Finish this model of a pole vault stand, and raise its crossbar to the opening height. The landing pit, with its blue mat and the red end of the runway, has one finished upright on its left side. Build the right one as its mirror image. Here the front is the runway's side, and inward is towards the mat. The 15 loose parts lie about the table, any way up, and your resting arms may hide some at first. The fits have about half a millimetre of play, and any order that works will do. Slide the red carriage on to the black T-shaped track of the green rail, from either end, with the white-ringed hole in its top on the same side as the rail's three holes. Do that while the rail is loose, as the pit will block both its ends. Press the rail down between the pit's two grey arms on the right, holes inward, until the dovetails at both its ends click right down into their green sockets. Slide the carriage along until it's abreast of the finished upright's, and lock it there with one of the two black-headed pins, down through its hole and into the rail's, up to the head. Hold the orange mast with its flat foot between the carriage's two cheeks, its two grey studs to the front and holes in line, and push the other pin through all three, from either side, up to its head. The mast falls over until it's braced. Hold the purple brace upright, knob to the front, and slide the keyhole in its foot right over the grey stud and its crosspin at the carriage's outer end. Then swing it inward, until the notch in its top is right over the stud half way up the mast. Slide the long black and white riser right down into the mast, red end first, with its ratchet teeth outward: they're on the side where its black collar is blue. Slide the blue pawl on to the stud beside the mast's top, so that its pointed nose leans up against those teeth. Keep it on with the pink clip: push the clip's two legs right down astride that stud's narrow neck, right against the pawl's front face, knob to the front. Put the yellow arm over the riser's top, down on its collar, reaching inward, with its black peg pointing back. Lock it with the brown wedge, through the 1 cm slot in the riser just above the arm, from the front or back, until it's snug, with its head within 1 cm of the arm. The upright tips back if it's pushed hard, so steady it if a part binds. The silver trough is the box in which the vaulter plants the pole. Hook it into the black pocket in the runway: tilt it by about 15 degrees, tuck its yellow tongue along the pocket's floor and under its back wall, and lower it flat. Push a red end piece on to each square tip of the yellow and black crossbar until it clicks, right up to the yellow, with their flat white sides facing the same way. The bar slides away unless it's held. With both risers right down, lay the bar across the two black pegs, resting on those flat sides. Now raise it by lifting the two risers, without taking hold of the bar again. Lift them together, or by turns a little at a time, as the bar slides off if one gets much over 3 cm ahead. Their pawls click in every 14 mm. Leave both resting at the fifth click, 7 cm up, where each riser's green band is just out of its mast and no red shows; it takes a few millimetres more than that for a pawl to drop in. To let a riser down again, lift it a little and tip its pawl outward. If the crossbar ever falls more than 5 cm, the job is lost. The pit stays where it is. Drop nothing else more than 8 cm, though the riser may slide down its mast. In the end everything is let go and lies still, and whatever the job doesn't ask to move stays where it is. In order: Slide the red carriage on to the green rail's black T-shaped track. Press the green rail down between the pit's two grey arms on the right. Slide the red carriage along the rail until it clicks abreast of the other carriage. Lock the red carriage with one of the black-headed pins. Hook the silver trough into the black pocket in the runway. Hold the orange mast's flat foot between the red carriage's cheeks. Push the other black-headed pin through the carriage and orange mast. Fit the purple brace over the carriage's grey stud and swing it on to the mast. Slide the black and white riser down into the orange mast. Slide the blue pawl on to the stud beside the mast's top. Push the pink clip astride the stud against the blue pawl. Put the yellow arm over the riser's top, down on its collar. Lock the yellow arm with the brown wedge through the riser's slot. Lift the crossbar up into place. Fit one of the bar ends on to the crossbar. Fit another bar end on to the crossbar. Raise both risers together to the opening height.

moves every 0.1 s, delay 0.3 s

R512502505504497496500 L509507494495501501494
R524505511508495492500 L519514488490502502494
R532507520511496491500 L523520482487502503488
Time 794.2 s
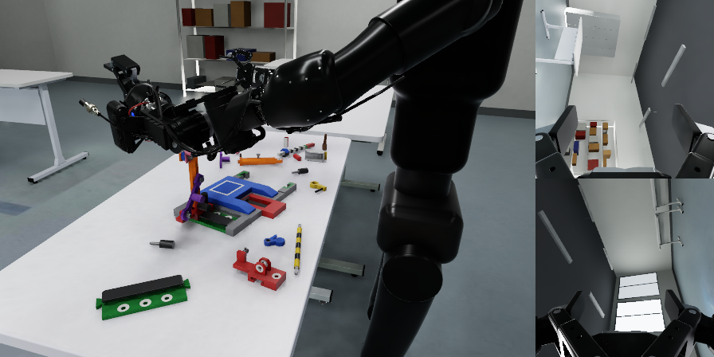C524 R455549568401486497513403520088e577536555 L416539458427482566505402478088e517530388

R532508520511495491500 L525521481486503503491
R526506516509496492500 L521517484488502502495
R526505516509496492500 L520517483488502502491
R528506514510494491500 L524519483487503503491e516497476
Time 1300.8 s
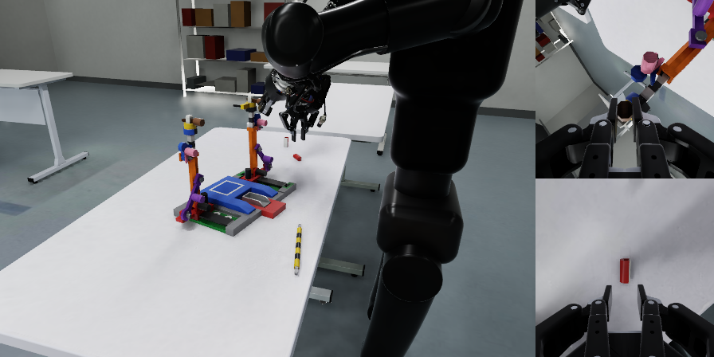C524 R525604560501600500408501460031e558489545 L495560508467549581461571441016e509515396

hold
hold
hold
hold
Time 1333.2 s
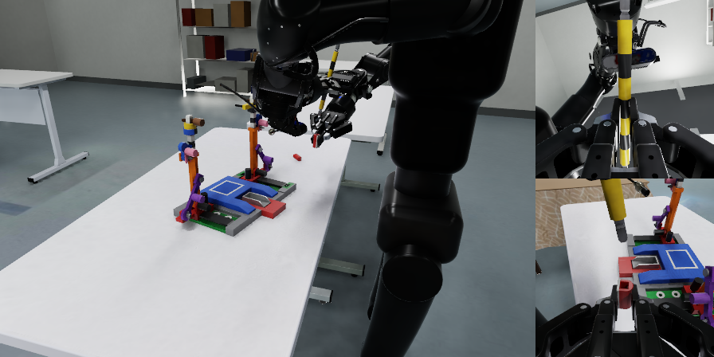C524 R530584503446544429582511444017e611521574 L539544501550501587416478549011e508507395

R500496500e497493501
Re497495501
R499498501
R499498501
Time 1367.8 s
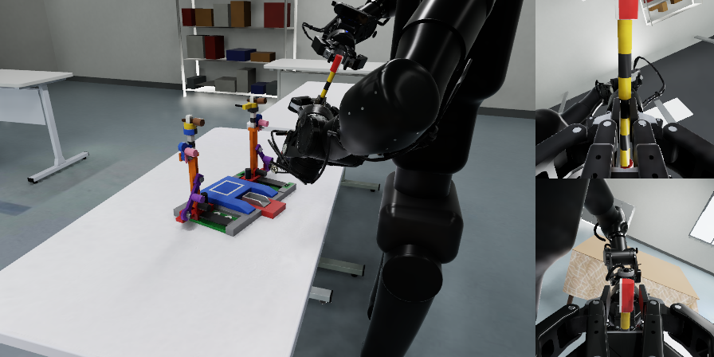C524 R538529473483513402592537489035e592495572 L531551475518485597407465512011e536531361

R493502528498510498500 L488495503498496504490e504502498
R487505526496516497500 L475491507497493507490e502499498
R488508521495517497505 L469488509496491509490
R489510517496515497505 L467489509495491510490
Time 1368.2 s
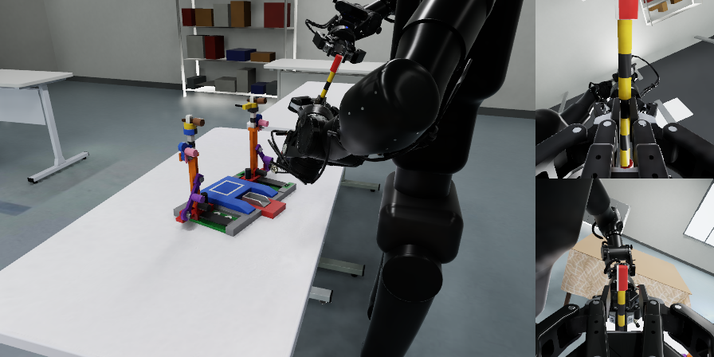C524 R537528486475511404591536481035e601494574 L529551476517488598408463511011e536531361

R493509512497511497500 L475489507496493508490
R492510512496511497500e512511502 L474491507495492509490
R489513514495514497500e512514502 L470490508495490511490
R493514511496511496500 L477491506497493508490
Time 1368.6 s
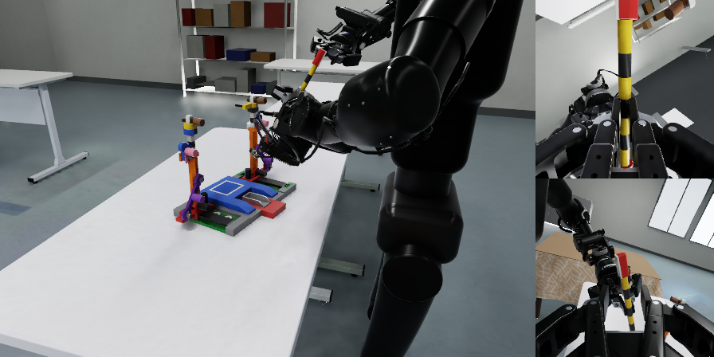C524 R531530493456506411586531460039e608495575 L517547479505495600412453502011e535529361

R493514511496511497505 L478492506496493508490
R488516515495515497505 L470493508494489511490
R488523515494517495500 L468490509494488513490
R488524514494516496500e505523500 L471491509494489513490
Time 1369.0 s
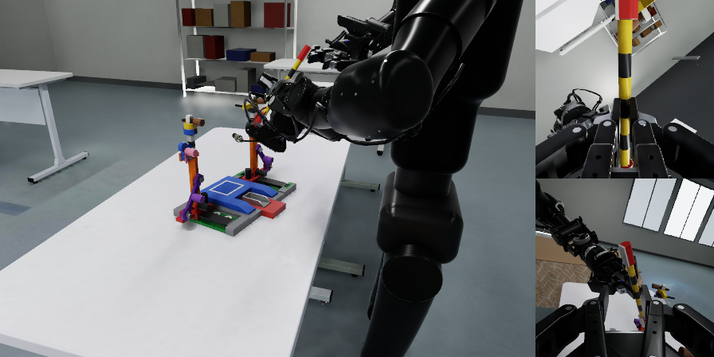C524 R526534499440502420577527443041e611500576 L506545482492503600419442496011e533528362

R489526513494516496500e504528500 L473491509494489513490
R489532515494517495500 L474493508494488512490
R490532513493516495500 L476494508494488512490
R488532514493517496500 L478497507494489512490
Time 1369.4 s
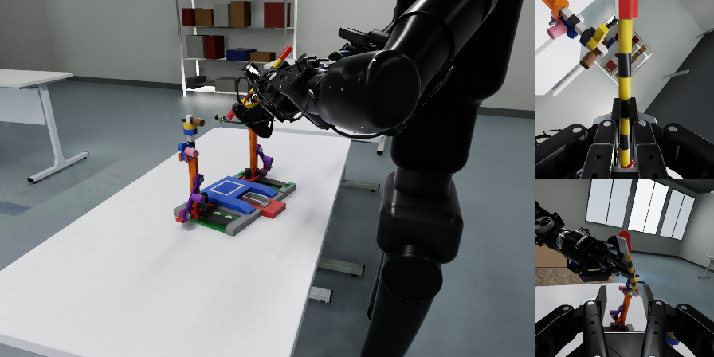C524 R520542506422499438561519423043e611507576 L492543486473510596433427489011e530528365

R494521506496509497500e504526495 L489497505497494507490
R494521504496508497500e507528493 L491499505497494507490
R491531513495514496500 L485500504494491510490
R495526507496510497500 L490499504496494507490
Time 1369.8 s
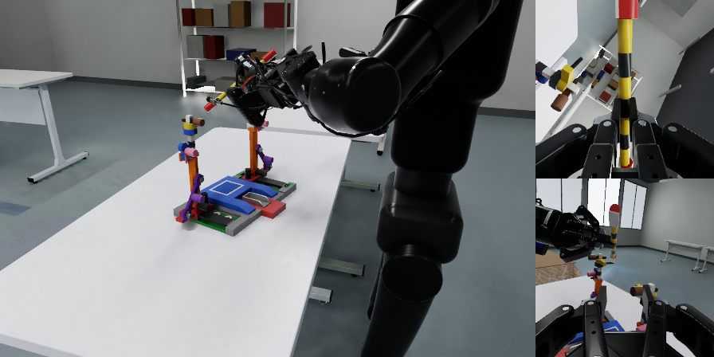C524 R515551511411498455544511411043e610518574 L484542488457512589447417486010e526529370

R494523505496509498500 L491499504497493508490
R490528510496512498500e507536483 L486503503494489510490
R495521504497507498500e512530485 L492502504496494506490
R503514498497502497500 L493502504497494507490
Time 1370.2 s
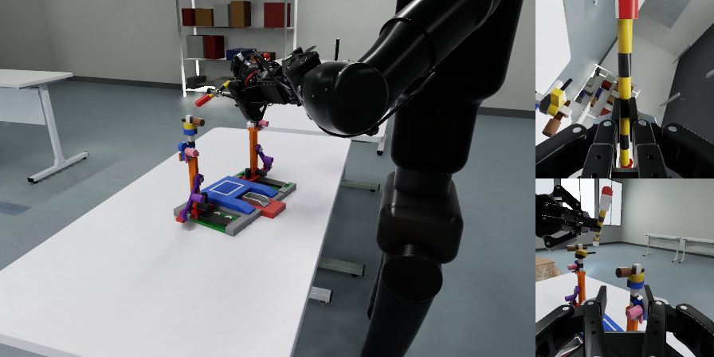C524 R511561517404499471528505404043e612528571 L478542488444512582460409486010e524531374

R503505498 L487505502494490511490
R501502499 L490508504493489512490
Re510507495 L490508503494488512490
Re512509494 L493510503494488511490
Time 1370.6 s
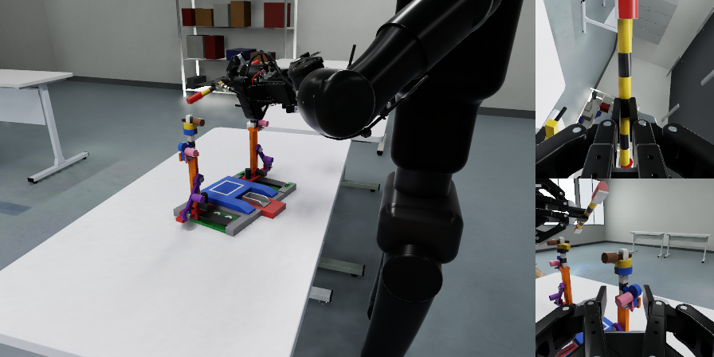C524 R510566518403500478522502403043e614535567 L473544489432510573474404490010e524536380

R503505499 L491518498493485509490e549554531
L494522497494488507490e540538526
L499523499497492504490
L500518499498495502490
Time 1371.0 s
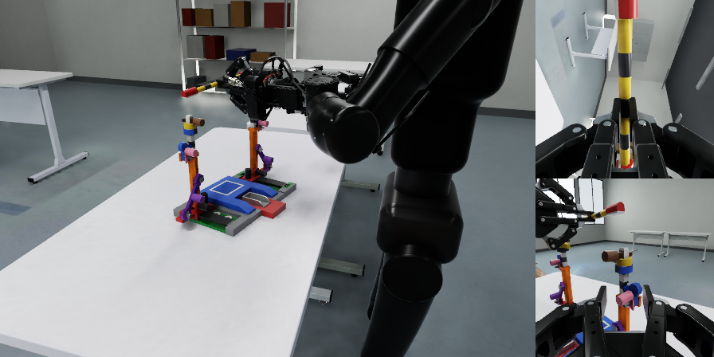C524 R510567518403500478522501403043e616537566 L469546490420501560496400497010e531548390

Re509506495 L500510500498497502490
Re509506495 L500508500e516509507
R502502500 L500508500e519510506
L499511499
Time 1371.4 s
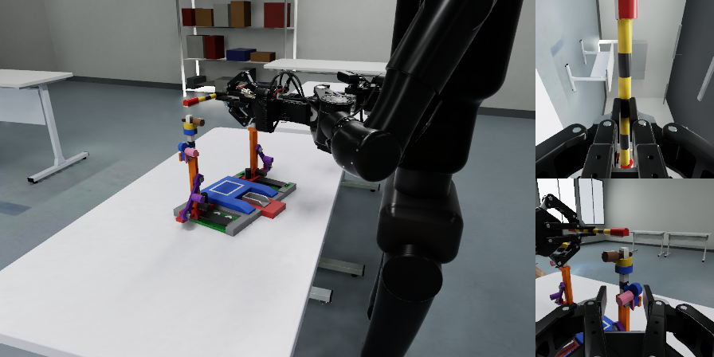C524 R510566518403499477523502403043e617537566 L469552489415499553501400500010e541557396

L499510499
L500509499
L500507500e512505504
L499503500e510504504
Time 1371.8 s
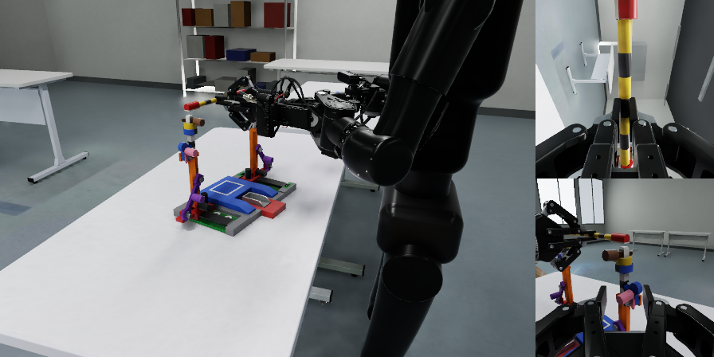C524 R510567518402500478522501403043e618538565 L469555489415499552502400501010e546559398

L499503500
hold
hold
hold
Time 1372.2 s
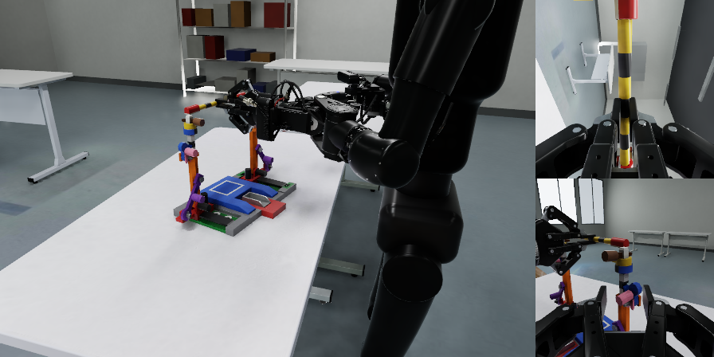C524 R510566518403500478522502403043e618538565 L469556489415499552502400500010e549560399

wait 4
L500502500
L500505499500499500490
L500506499
L501506499499498500490
L501504499e508503505
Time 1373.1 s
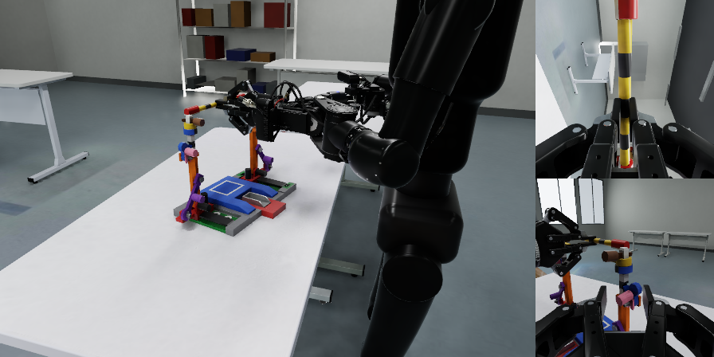C524 R510566518403500478522502403043e619538565 L468558489415499552501400501010e549561399

L501503500e508503504
L500504499
L500503500
L500503500
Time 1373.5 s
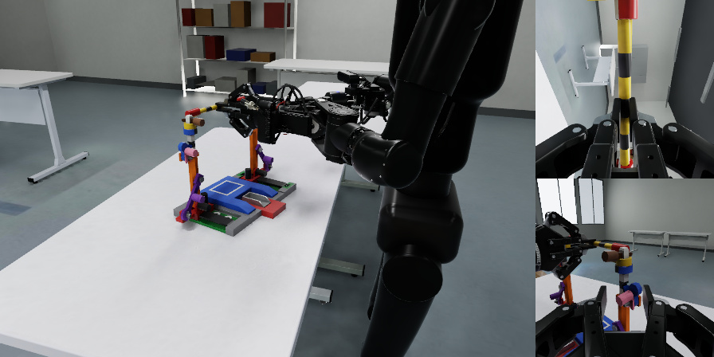C524 R510566518403500478522502403043e619539565 L469559489414500551502400502010e551561400

L500502500
hold
hold
hold
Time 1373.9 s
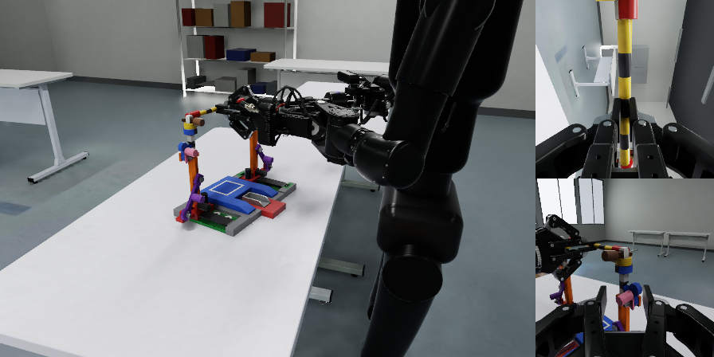C524 R510566518403500478522502403043e619539565 L468560489414500551501400502011e552562401

hold
L500502500
L500502500
L500502500
L501502500
hold
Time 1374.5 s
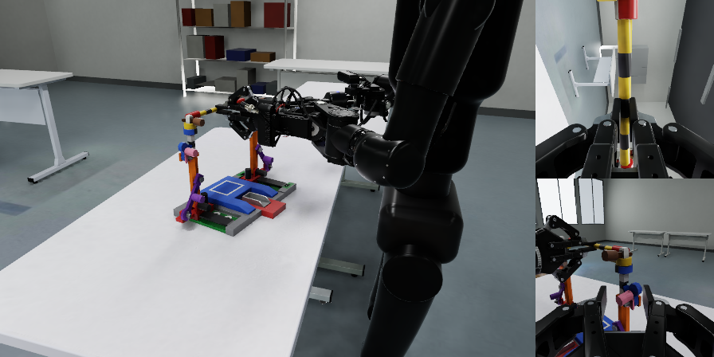C524 R510566518403500478522502403043e619539565 L468560489414499550502400502010e552562401

hold
hold
hold
hold
L500501500501500499490
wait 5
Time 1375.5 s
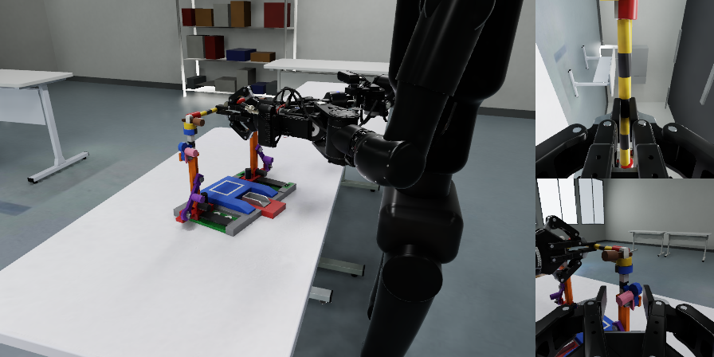C524 R510566518403500478522502403043e619539565 L469560489414500551501400501010e552562401

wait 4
L500500499
hold
hold
L499500500501500499526
L499500500501500499526
L500498500500500500519
L500496500
L500496500
L499497500
L499497500
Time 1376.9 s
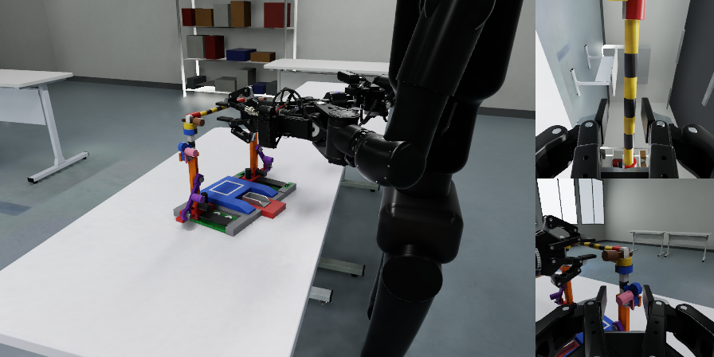C524 R510566518403500478522502403043e619539565 L469561489414501551499400501035e552562401

hold
hold
hold
hold
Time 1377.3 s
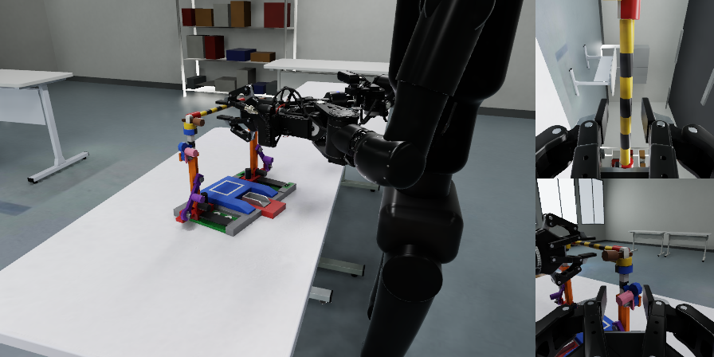C524 R510566518403500478522502403043e618539565 L469560489414500551500400500035e553562400

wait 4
R488500497 L511501494
R476500494 L522501487
R470497493 L525499483496502500500
R469497492 L523494481492503501500
R481497495 L511489483487505503500e502494474
R494497498 L501488487484507503500e494492478
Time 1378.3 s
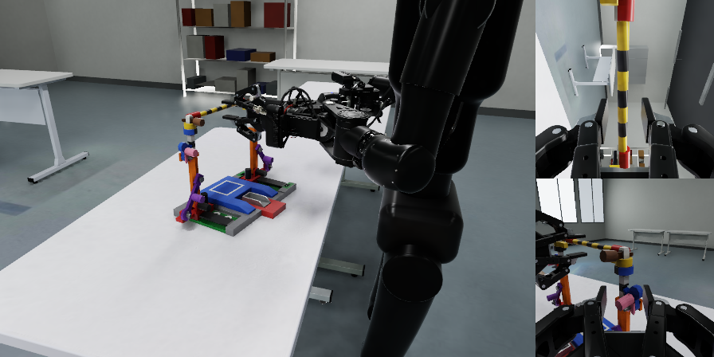C524 R503567516403501478522502403043e614541564 L475560485414501551500400502035e555562395

L494486487483506502500
L493485489483507503500
L493485490484507504495
L493488490483507504495e478483484
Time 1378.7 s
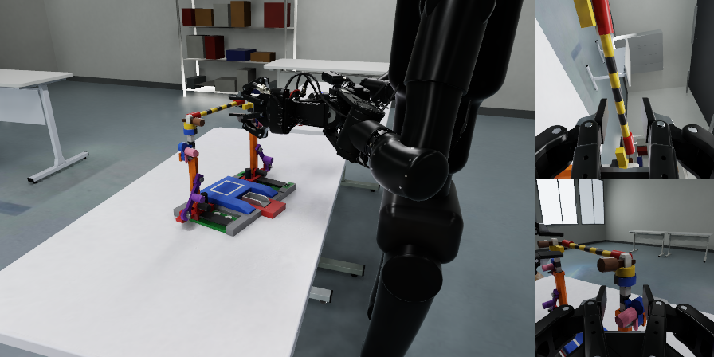C524 R498566515403500477523501403043e609543562 L477556479419512557503403524035e552558385

L493488490483507504495e477480485
Re496496503 L492489490483507504500
Re496496503 L492490490483507504500
L492490489482507504500
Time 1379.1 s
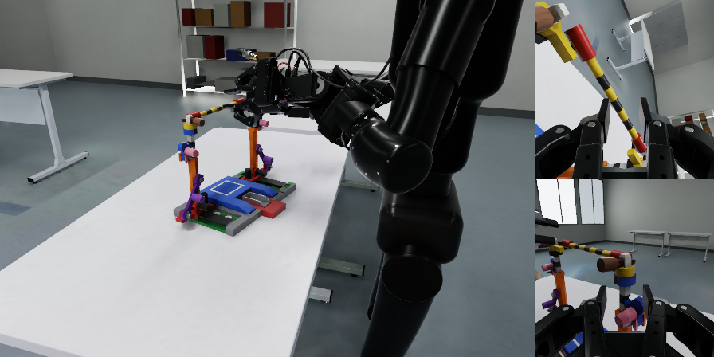C524 R498566515403500478522501403043e609543562 L475551474424523561511412547030e540547377

L488489486481507506500
L488490487482507506500
L491494488483506504500e486449495
L490495488483506504500e489452498
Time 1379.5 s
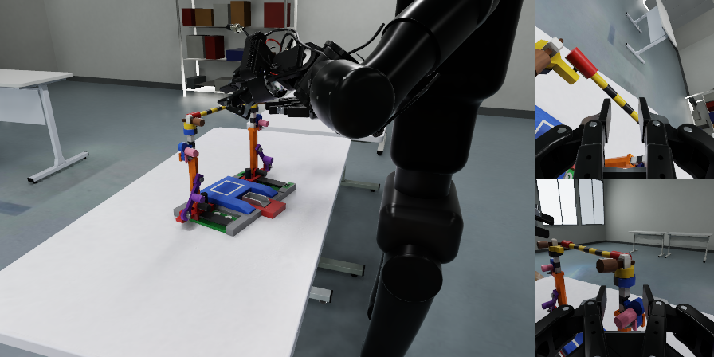C524 R498566515403500478522502403043e608542563 L472548470430536562520427565029e525525370

L489494489483507505500
L489495489483506504500
L491499489483506503500e496465504
L490498489483507504500
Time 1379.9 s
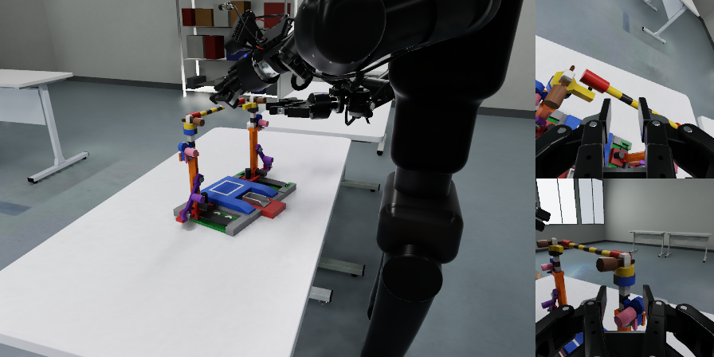C524 R498566515403500478522502403043e608542563 L469547466434548559531446578029e520507368

L490499489483507504500
L490501489483506504500e498473508
L491501490485505503500
L493500493487505503500
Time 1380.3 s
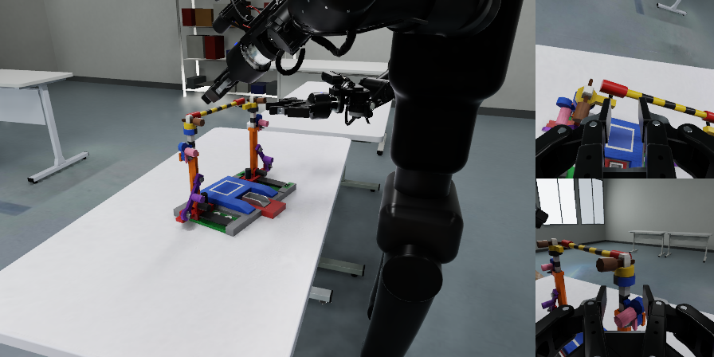C524 R498566515403500478522502403043e608542563 L466548461438559551541469586029e519495370

L495503494489504502500
L496503495491504501500
L496504496492504501500
L496505496492503502500e499485509
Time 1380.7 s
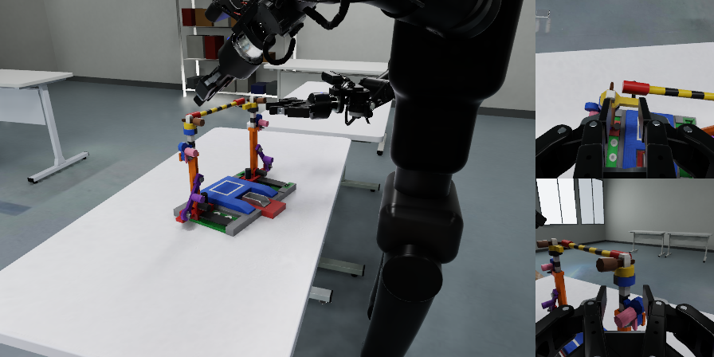C524 R498566515403500478522502403043e608542563 L463549457439566543548488587029e518488373

L497505496492503501500e499482511
L498500499495503501500
hold
hold
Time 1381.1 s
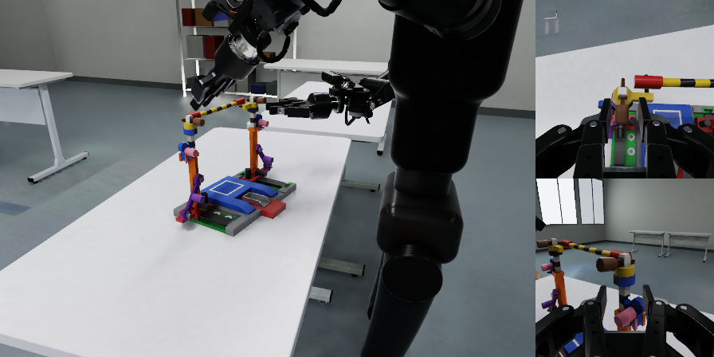C524 R498566515403500478522502403043e608542563 L462551455440570538552499585029e518484375

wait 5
R497500499 L498502501
R494500498 L496504502
R492499497 L496506503
R492499497 L496506503e498491509
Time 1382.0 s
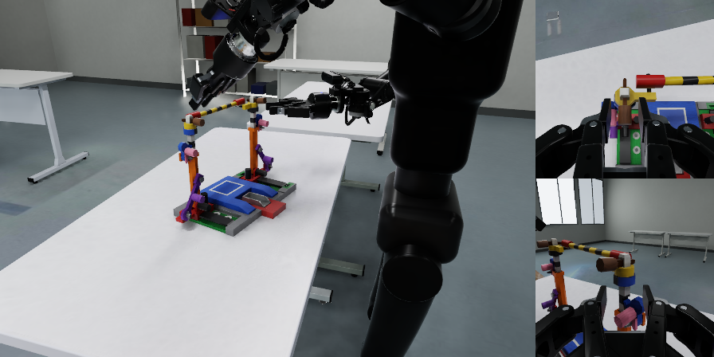C524 R498567515402500478522502402043e608542563 L461551455440570538553501585029e517482377

R492499497 L496506503e499489511
R493498497499499500500 L495502503
R493498497 L495503503
R492498497 L495505503501499500500
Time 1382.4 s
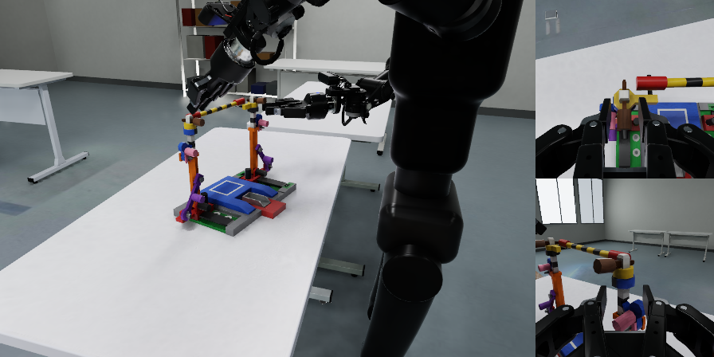C524 R495567514402500478522502402043e606543562 L460553456440571537553501585029e516481379

R492498497 L496506503e499493509
R493498497 L497505502e499490510
R494499498e492497501 L496501502
R494499497e492497501 L497502502
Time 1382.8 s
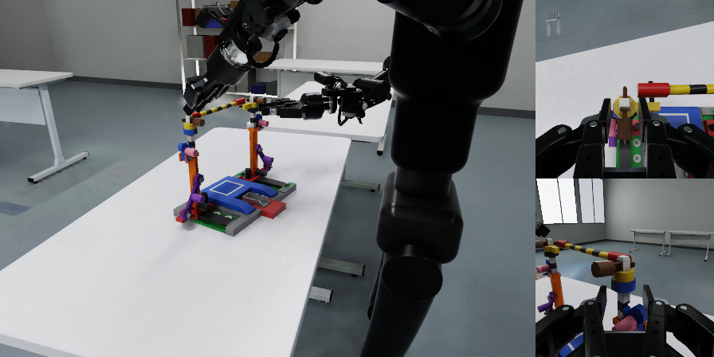C524 R492567514403500477523501403043e603543562 L458556457440571537553500585029e515480382

R494498498 L497504502
R495498497 L497505502
R495499497 L497504502e500493509
R495499497 L497504502e500491510
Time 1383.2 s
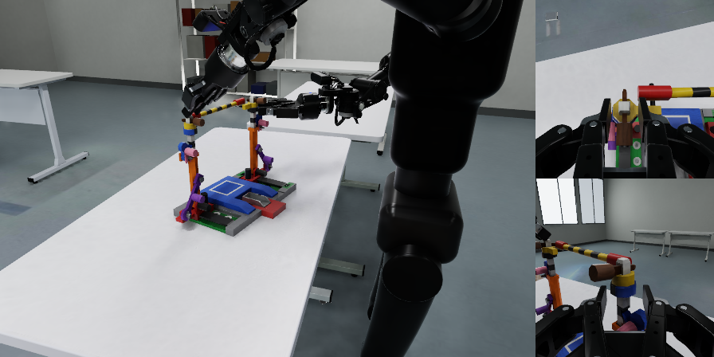C524 R490567513403500477523501403043e601543561 L457556458440570538553500585029e515478385

R495499497 L496501502
R497499498 L498501501
R498499498
hold
